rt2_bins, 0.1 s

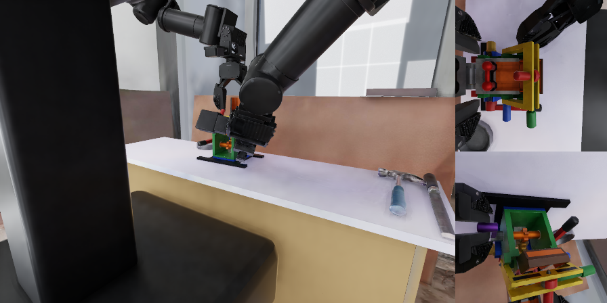R 253 -89 54, 73 52 -44, 51 1 86, 15. L 315 -8 161, -4 -2 -100, -4 100 -2, 67. Camera -368 -459 231, 80 55 -25, 57 -82 0

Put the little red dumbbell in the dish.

0 128 128 128 128 128 128 218 128 128 126 128 128 128 45
